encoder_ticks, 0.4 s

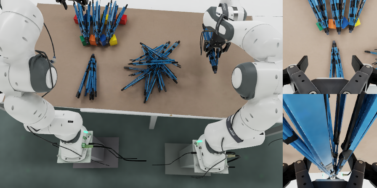R joints 2 8 -1 -112 -2 98 4, 480 -385 122, -36 -4 -93, -1 -100 4, 67. L joints -3 -1 -5 -91 1 91 -3, 552 377 352, 0 2 -100, -2 -100 -2, 88. Camera -188 -4 1097, 38 2 -93, 7 -100 0
2074,2139,2039,777,2030,3158,2094,67,2015,2040,1987,1015,2057,3079,2009,88

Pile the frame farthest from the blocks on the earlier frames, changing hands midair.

2131,2144,2071,884,2171,3122,2478,27,1942,1979,1927,948,1986,3172,2187,88
